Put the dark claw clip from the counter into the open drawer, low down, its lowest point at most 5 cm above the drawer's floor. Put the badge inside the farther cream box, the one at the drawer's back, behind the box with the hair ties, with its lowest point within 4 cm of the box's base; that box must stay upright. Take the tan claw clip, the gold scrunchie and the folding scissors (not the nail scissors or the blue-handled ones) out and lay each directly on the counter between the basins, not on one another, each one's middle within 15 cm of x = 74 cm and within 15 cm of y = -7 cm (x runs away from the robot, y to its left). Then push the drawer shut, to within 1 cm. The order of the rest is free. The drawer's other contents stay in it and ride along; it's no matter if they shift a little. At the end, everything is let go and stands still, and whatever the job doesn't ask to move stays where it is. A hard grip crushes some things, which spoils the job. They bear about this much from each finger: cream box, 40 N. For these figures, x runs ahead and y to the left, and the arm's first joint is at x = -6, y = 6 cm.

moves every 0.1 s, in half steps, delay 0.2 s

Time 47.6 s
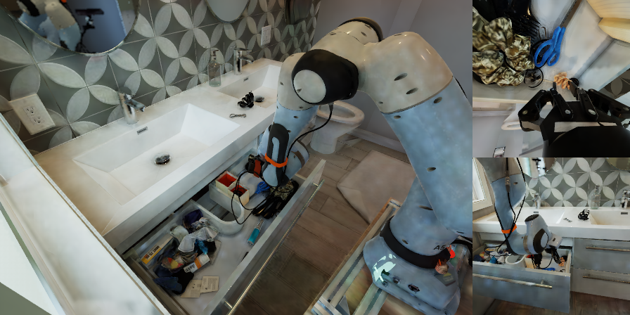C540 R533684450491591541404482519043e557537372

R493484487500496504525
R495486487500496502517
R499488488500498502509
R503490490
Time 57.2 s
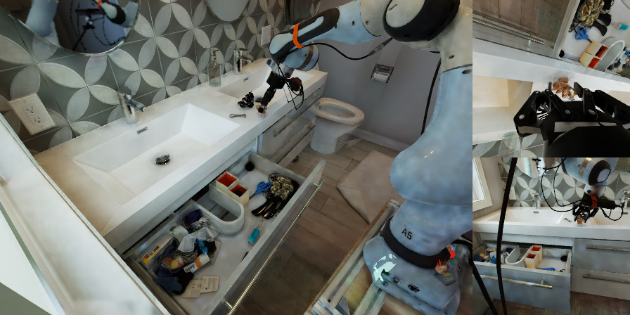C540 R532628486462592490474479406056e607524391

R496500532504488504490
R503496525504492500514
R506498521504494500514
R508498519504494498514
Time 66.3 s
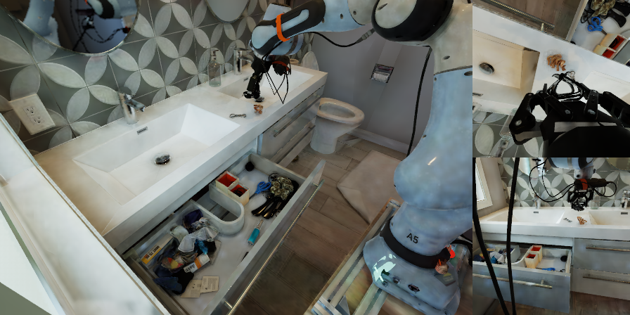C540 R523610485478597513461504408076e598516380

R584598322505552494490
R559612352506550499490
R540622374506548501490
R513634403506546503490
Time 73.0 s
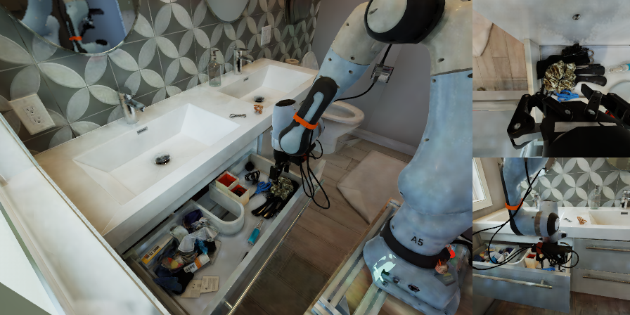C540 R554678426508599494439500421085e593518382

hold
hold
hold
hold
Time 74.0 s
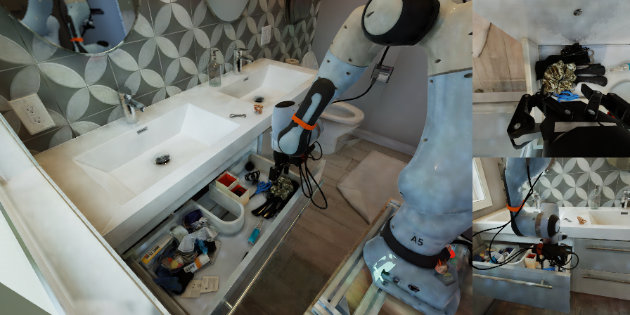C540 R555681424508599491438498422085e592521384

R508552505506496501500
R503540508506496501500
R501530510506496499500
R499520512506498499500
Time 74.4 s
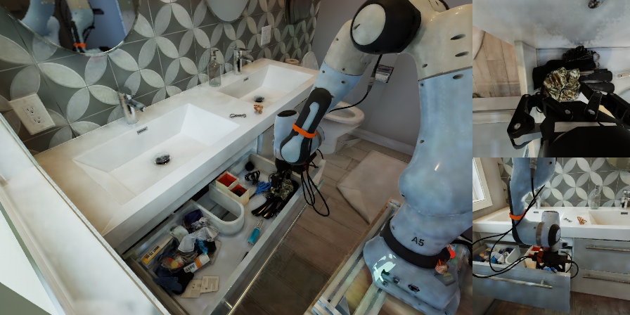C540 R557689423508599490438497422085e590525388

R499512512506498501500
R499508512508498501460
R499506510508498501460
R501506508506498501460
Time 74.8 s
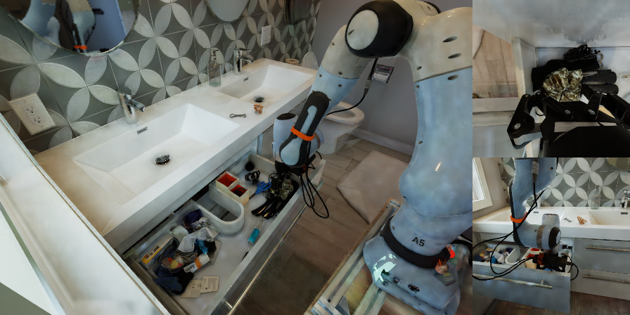C540 R556691423508599490438497421083e589527389

R501506506506498501460
R502506504506500501460
R502506502504500500460
R502506498502502500460
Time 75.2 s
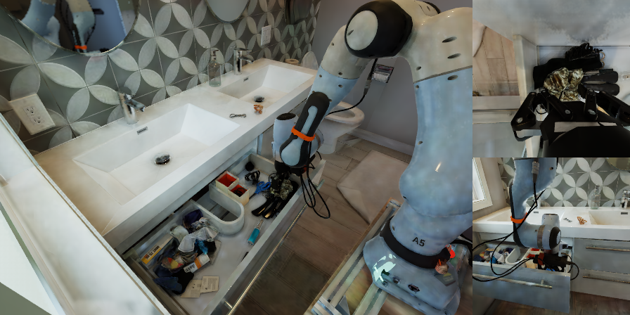C540 R556691424508599492439499421067e589527389

R502506498500502500460
R502506498
R502504498
R502504498
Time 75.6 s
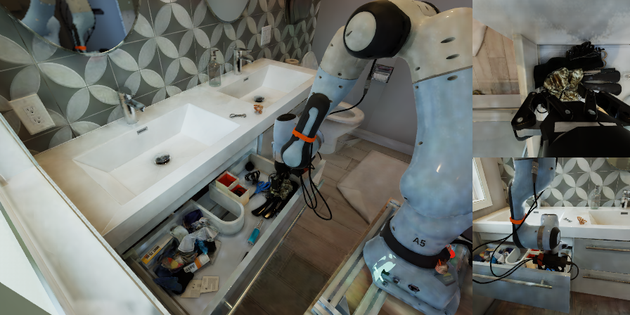C540 R556691424508599494439500421066e588527389

R502504498
R502476500
R500450500
R498416502
R496384504
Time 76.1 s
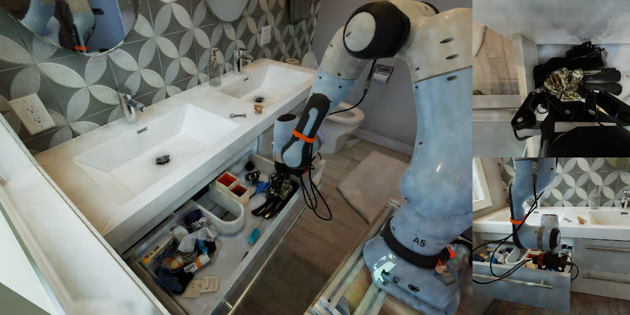C540 R556691425508599494439500421066e589526388

R498392500
R501410494
R506438487
R506458481
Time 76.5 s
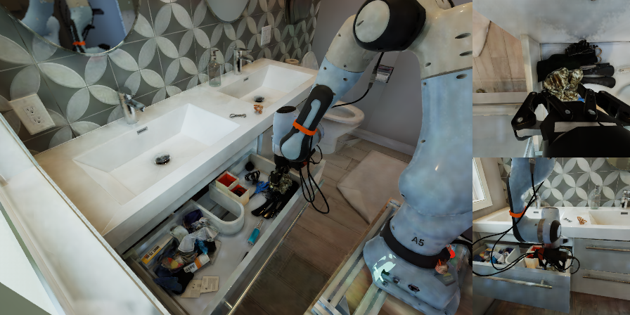C540 R555682427508600495438501422066e591522385

R504468482
R502468486
R501468492
R500474496
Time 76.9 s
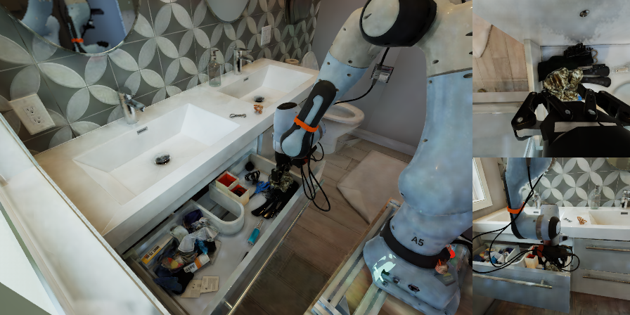C540 R555680425508599493438500422066e592519383

R502484496
R502494498
hold
R498506500
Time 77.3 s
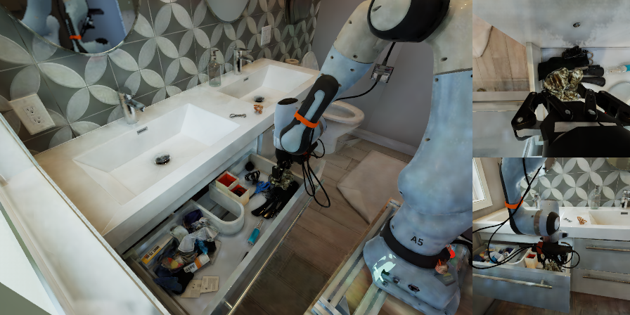C540 R556676425508599493439500421066e594517381

R498508502
R498506504
R496506504
R496506504
R496506504
R496506504
R496506504
R496506504
R496504504
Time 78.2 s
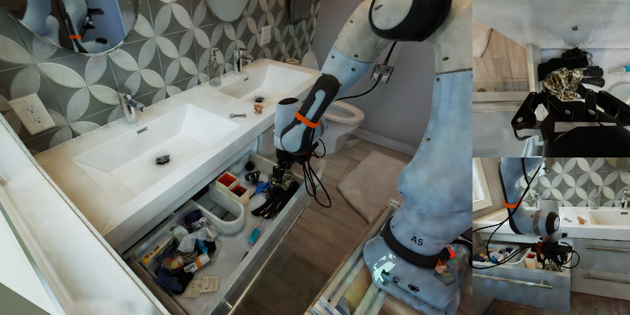C540 R556676424508599493439500421066e594517380

R498502504
R498502504
hold
hold
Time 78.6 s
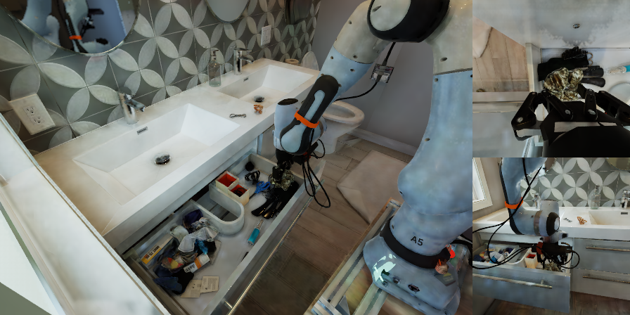C540 R555677425508599493439499421066e593517381

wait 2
R490468515
R483438530504500502490
R468394555505500507490
R462358572507498507490
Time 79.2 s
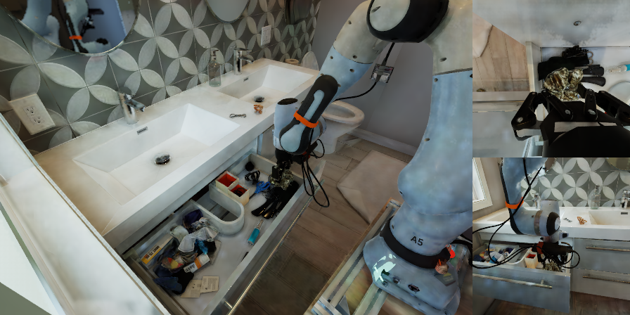C540 R554675427507600494438499421066e594516380

R459336584507498507490
R458328588507496507490
R456332590505496507490
R454340589505496507490
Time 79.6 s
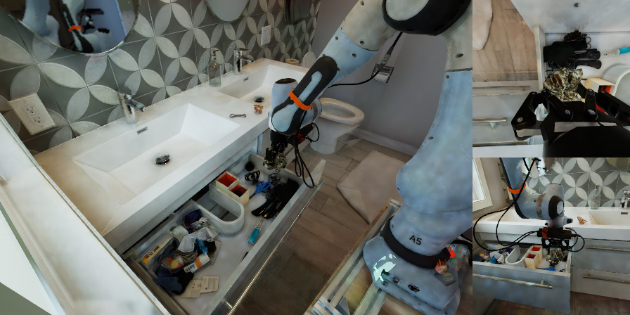C540 R545656440501600498438499422066e596511374

R451350593504498504490
R447356597504498504490
R442362602
R433366613502498504490
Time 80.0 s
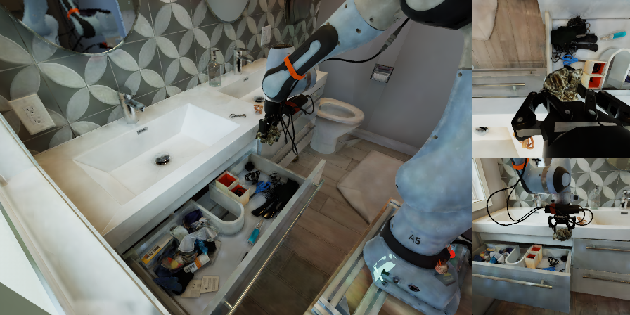C540 R538633454498600502438500421066e598508370

R412372639503498506490
R410394639496498502490
R408452645491498495490
R411500647489498491490
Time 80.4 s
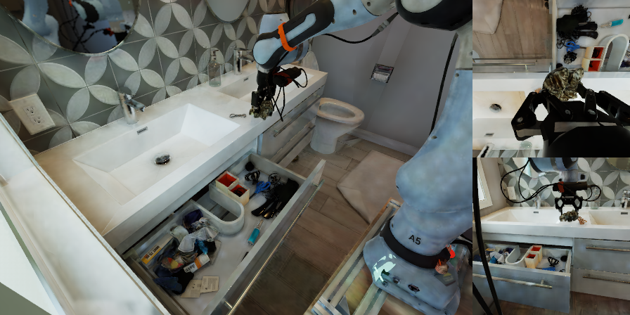C540 R528613470496600505438501421066e595512374

R436528624493498491490
R432550641504500498490
R431552653511500505490
R441558636515500510490
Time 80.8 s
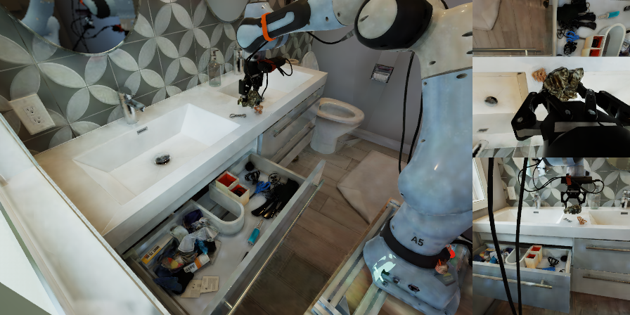C540 R517615485496600499439497421066e588527388

R447564619517500512490
R462558592517500510490
R472546571517500508490
R482530550514498504490
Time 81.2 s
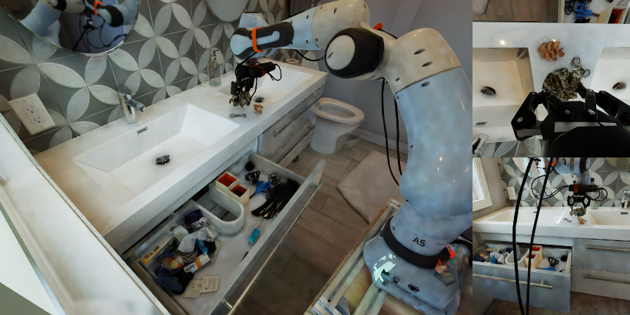C540 R508624500489599504438496421066e582544397

R488520535512498501490
R493506523508498499490
R498500518508498497490
R500494516506498497519
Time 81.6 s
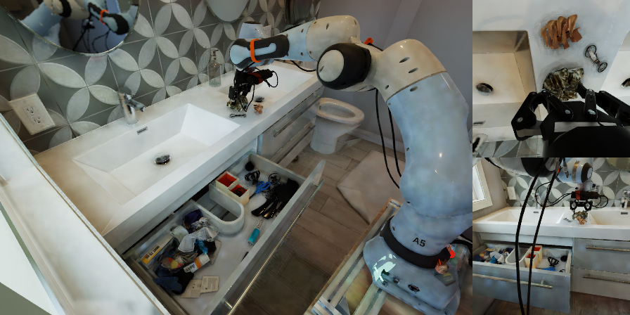C540 R506630505485599507438496422066e581551399

R500496514506498497519
R501496512506498497519
R501496512506498497513
R503498510504498496505
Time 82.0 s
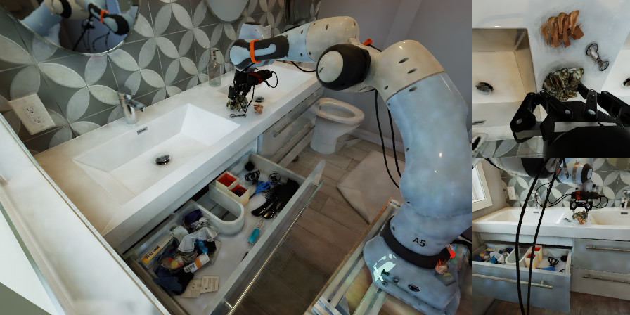C540 R506629505485598508438497422080e580551399

R503500508504498496500
R503500506
R504502504
hold
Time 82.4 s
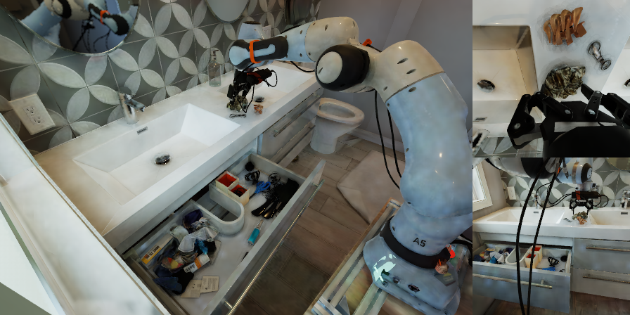C540 R506629506486599510439499421085e580552399

hold
hold
hold
hold
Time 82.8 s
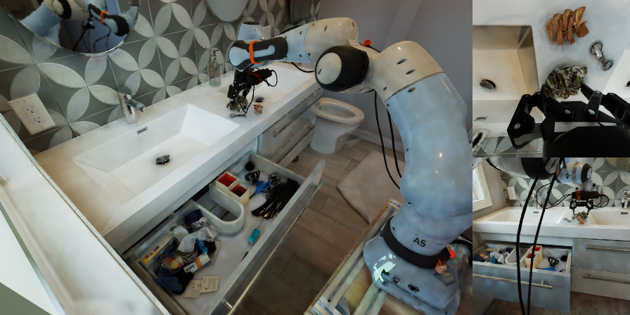C540 R506629507486599510439500421085e580551399

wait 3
R514478485
R527458471
R563454439496500498500
R566460433494500495500
R594468400492500495500
R613480372491500495500
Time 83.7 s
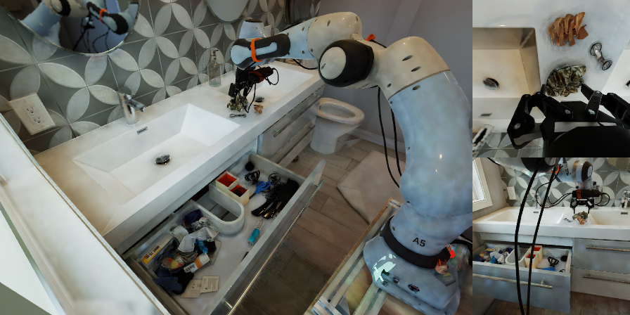C540 R510625506487598512439501421085e583544397

R632488346489500495500
R648486327489500495484
R657480320489500495484
R659472316489502495472
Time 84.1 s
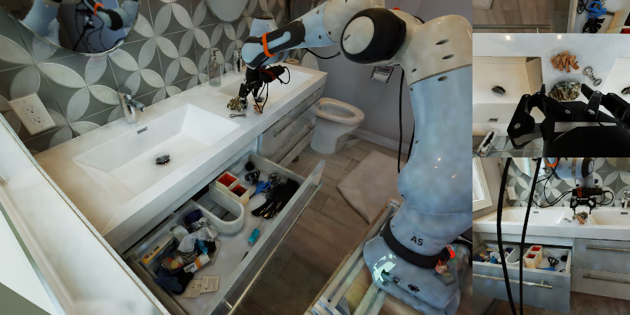C540 R524624496490599510439502421083e591528390

R659466316491502495481
R657460320491502495474
R654458324492504495483
R654462328492504495473
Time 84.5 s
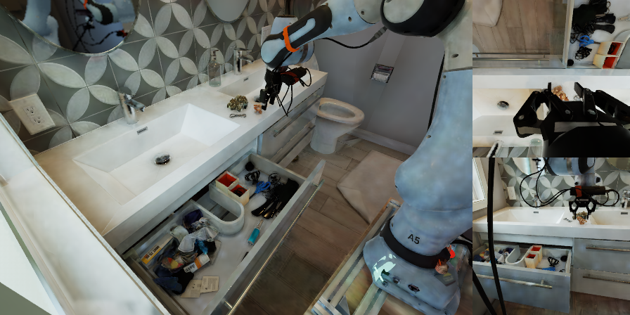C540 R544620477493600506440501420055e600511375

R652466330494506495479
R652478330494506495473
R650486329494508495482
R642510327494510495473
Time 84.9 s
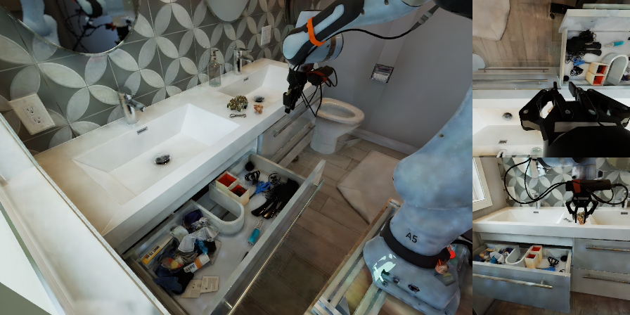C540 R565615459496600503439500421027e606501356

R634530326494512497478
R617566332496516500487
R604592340498518500500
R584622356500520500500
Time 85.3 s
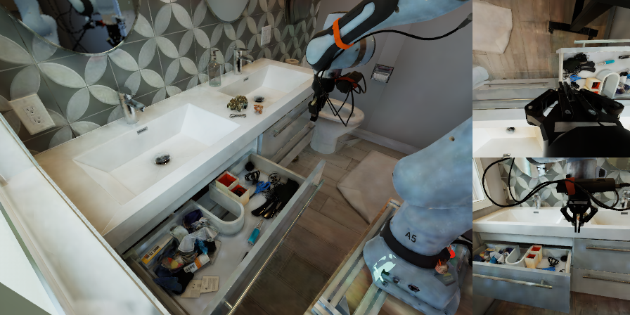C540 R584617440500600500436500423000e609496339

R569640369500520500500
R551654389500520502500
R536662407498520502500
R519650434498518502500
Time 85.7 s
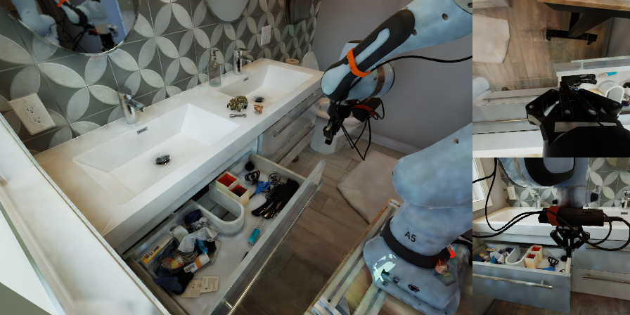C540 R594635424501600501432501427000e610496336

R509636455496516502500
R505594472496512502500
R506558481496510500500
R508528485496508500500
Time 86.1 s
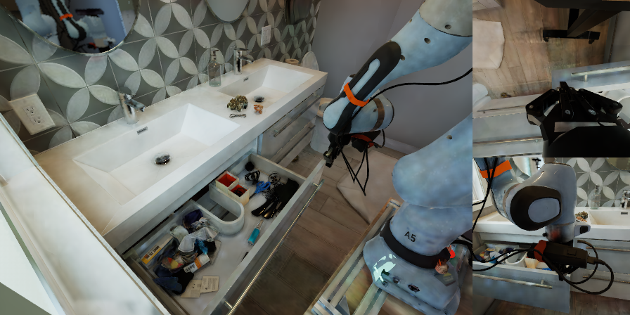C540 R595654418500600501429501430000e609498347

R509510487498508498500
R511502487498508498500
R512502485498508498500
R512502483498506500500
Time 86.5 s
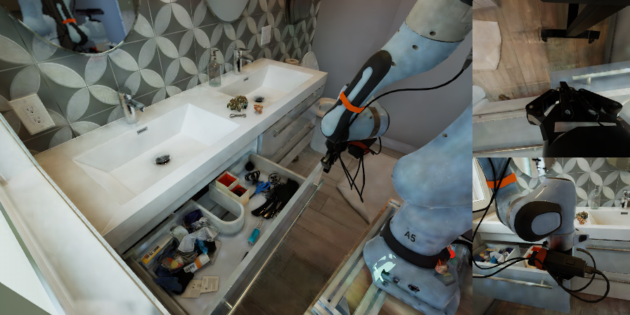C540 R595657418500600501428500431000e609499353

R508502483
R504502484
R499498490
R496496496
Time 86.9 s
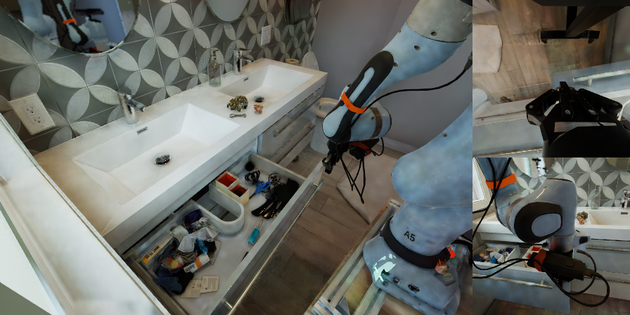C540 R597658416500600500426500433000e609499354

R498494500
R498494500
R500494500
hold
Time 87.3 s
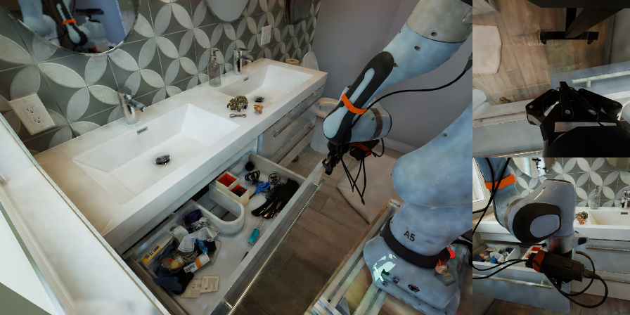C540 R596658416500600499426500432000e609499353

hold
hold
hold
hold
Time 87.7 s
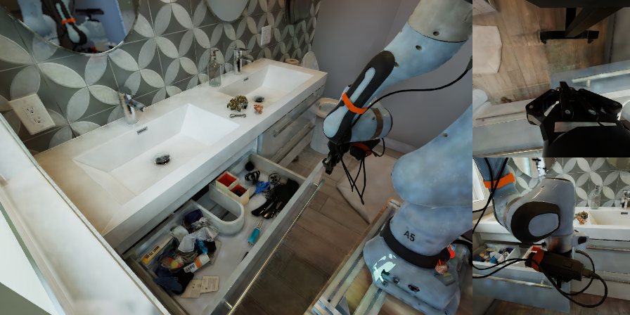C540 R596657416500600500426500433000e609499352

hold
R493502505
R487502511
R482502516
R478502520
R473504523502500500500
R471506523
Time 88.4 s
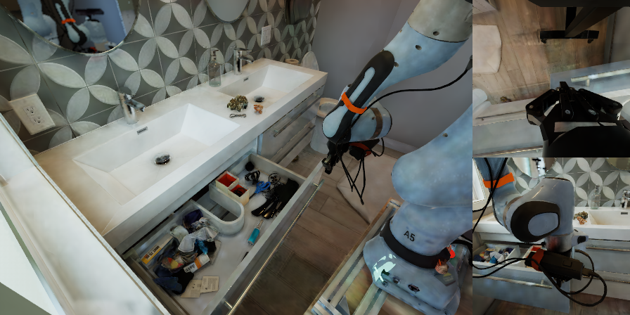C540 R595656416500600501426500432000e609499352

R463508528502502500500
R456510535504502500500
R442512548508502503500
R427512562512500503500
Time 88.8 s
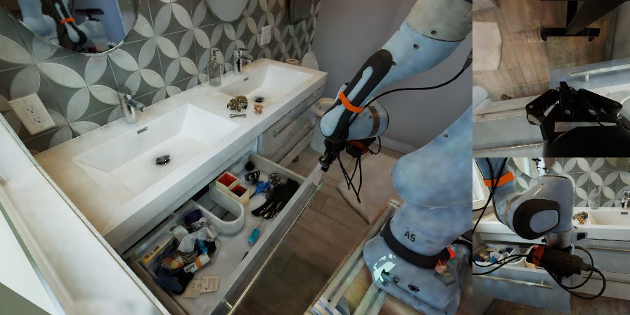C540 R592656418499600502426501432000e608499353

R405512580517500506500
R387512592519500508500
R376512601523500513500
R372514607525500515500
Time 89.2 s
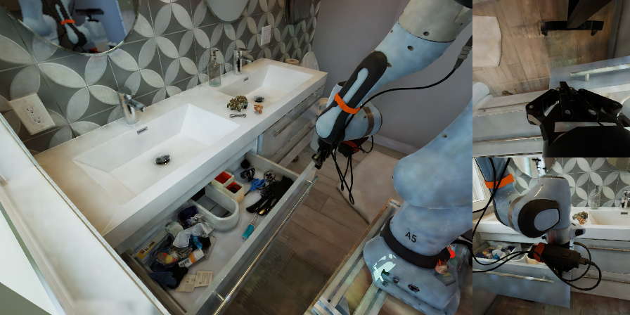C540 R584656424498600508426504433000e607501356

R372516607527500515500
R376518605526500517500
R380520603526500517500
R386524602526500517500
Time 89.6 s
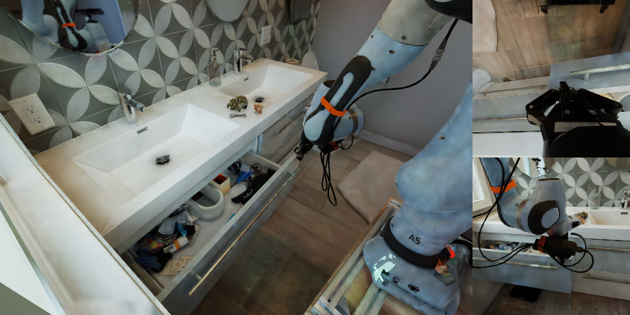C540 R567654437490597521426507433000e602504363

R388526600526500517500
R388526600524500517500
R389526598520502516500
R391526597517502514500
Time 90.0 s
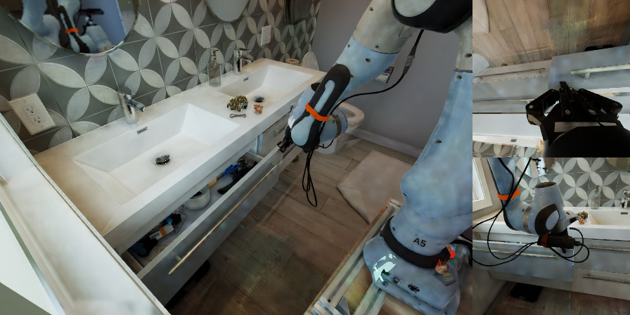C540 R551654449481592534426509434000e595510371

R402526588511502511500
R415526577507502507500
R435526561
R450526549
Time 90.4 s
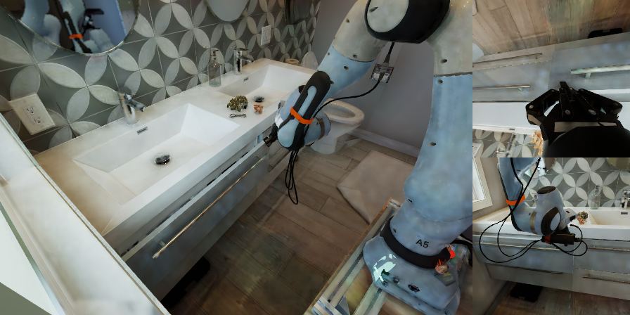C540 R538654460475588540425509434000e589515376

R470526533
R483526522
R492526515
R497524510
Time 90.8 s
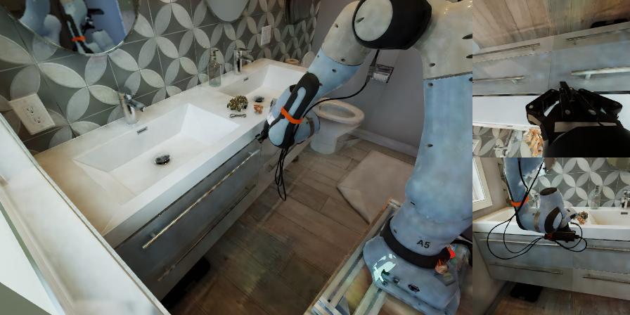C540 R532654465473587542425509434000e585519379

R497520508
R495514506
R498508504
hold
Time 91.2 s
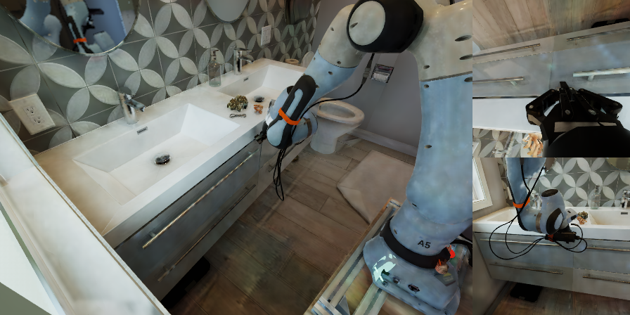C540 R531657466475588541425509435000e584521380

hold
R500496500
R500494498
R500494498
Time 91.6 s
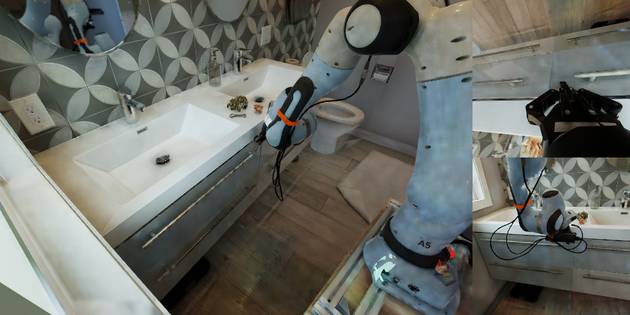C540 R532658466475588541425509435000e584521380

R500494498
R500494498
R500494498
R500494498
R500494498
R524488481
R549482461
R582456435500500502528
R608434413500500502528
R609424407500500502540
R603420407500500502540
